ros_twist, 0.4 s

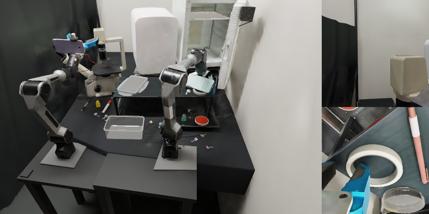R 317 -491 170, 34 -26 -90, 59 81 -2, 39. L 517 261 421, 92 -5 39, -4 -100 -2, 135. Camera -714 -240 786, 81 2 -58, 3 -100 1

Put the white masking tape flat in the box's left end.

right_twist: {linear: {x: 0.001, y: 0.001, z: -0.001}, angular: {x: 0.00, y: 0.00, z: 0.01}}
right_gripper: {position: 0.000}
left_twist: {linear: {x: 0.000, y: 0.000, z: 0.000}, angular: {x: 0.00, y: 0.00, z: 0.00}}
left_gripper: {position: 0.135}
